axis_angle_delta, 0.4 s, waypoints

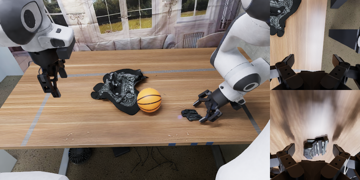R 400 -293 22, 0 57 -82, -100 0 0, 85. L 349 247 295, 0 0 -100, -100 0 0, 85. Camera -65 15 678, 70 -2 -72, -6 -100 -3

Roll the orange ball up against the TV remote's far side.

right position: 2.6 12.9 11.3; rotation: -1.00 -0.02 0.07 28.4; gripper: 8.5
left position: 0.0 0.0 0.0; rotation: -0.66 0.16 0.73 0.1; gripper: 8.5
